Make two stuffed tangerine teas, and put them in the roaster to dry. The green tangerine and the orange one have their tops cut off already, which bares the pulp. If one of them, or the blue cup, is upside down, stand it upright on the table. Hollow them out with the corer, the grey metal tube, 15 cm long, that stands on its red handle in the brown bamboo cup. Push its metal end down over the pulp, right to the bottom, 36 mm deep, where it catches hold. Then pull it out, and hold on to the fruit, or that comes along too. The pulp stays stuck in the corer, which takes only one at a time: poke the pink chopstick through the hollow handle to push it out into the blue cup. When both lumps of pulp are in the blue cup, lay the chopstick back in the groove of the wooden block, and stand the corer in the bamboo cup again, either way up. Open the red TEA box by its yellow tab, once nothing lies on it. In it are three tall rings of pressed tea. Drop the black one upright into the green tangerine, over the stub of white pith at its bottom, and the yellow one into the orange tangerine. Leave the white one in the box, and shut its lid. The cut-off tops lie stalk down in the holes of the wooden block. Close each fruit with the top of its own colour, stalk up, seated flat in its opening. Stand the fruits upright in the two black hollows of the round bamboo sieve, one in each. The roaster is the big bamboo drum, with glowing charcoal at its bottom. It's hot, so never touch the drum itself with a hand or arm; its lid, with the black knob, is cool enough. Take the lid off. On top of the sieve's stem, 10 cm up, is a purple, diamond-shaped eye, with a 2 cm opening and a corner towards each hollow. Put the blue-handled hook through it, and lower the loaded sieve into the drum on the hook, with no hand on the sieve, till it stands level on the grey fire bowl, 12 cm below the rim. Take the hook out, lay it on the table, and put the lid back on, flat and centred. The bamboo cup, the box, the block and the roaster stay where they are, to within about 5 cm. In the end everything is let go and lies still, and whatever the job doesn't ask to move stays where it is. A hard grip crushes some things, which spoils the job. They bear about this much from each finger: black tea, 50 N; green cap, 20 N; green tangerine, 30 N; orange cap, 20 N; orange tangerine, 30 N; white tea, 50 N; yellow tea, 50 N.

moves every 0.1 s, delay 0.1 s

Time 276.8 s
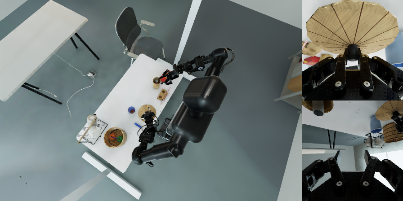C573 R517756376416550479519491402057e621684391 L487801312486575565597496525024e478721219

L478465458499493499490
L471464461499493500490
L463465464499492501490
L459466467499492502490
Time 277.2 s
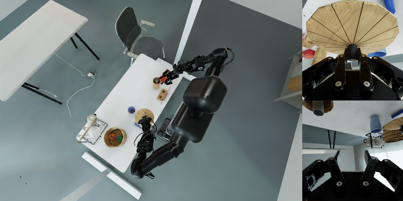C573 R517756376416550479519491402057e621684391 L479786297483576563594493533024e479706204

L462473473499493503490
L466479477500493503490
L470482479500494502490
L479489486500496502490
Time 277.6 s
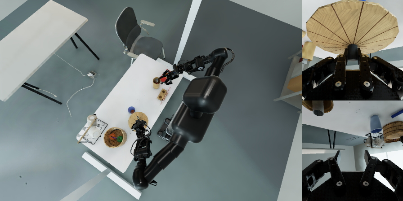C573 R517756376416550479519491402057e621684391 L466776288476575561591495541024e484694195

L478490486499496502490
L474489483500495501490
L466487479500494502490
L478492486500496501490
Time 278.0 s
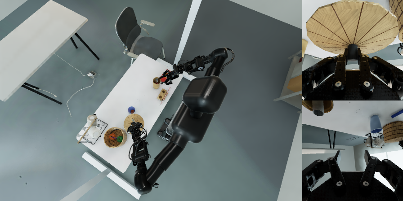C573 R517756376416550479519491402057e621684391 L457772282472575560588496546024e488689192

L477494486499496501490
L473494482499495501490
L465492478500493502490
L478495486500496501490
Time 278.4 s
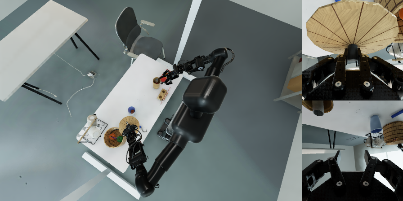C573 R517756376416550479519491402057e621684391 L447769276468575558586497552024e490687190

L478497485500496501490
L474498482500495500490
L466497476499494501490
L478498485500496501490
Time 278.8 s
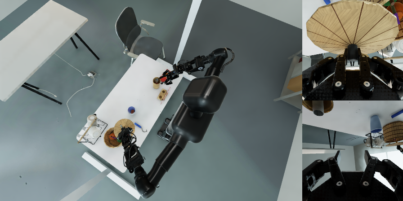C573 R517756376416550479519491402057e621684391 L437768270464575556582497557024e491686190

L478499485500496501490
L474500482500496500490
L468500477499494500490
L480500487500496500490
